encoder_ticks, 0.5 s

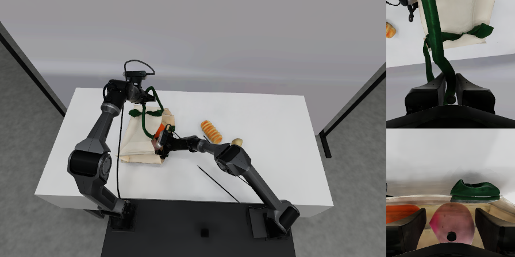R joints 41 155 -105 -72 -30 53, 347 231 40, 16 85 -51, -98 19 1, 71. L joints -9 93 -87 2 57 0, 422 257 324, 51 -7 -86, 14 99 0, 14. Camera -178 20 1087, 52 2 -85, 6 -100 1
2520,3809,856,1228,1703,2649,71,1948,3110,1054,2070,2695,2048,14

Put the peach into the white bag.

2480,3713,1042,1311,1644,2515,72,1948,3110,1054,2070,2695,2048,0
